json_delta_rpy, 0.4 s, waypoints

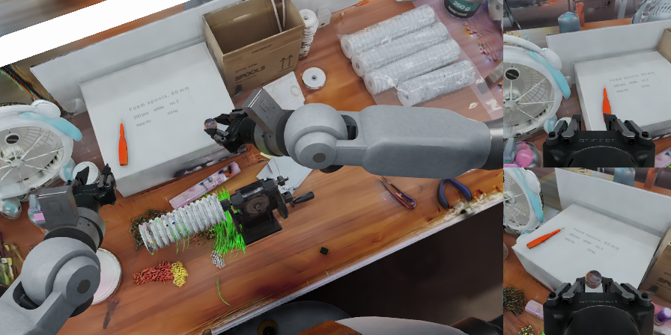R 519 -28 169, 61 39 -69, 54 -84 0, 26. L 514 204 189, 74 -19 -65, -25 -97 0, 35. Camera 118 60 1018, 32 -14 -94, -40 -92 0

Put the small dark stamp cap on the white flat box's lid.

{"right": {"position": {"x": 9.3, "y": 61.1, "z": -16.1}, "rotation": {"roll": -0.5, "pitch": 1.2, "yaw": 2.1}, "grip": 0.00}, "left": {"position": {"x": 0.1, "y": 0.1, "z": 0.3}, "rotation": {"roll": -0.1, "pitch": 0.0, "yaw": 0.0}, "grip": 0.36}}
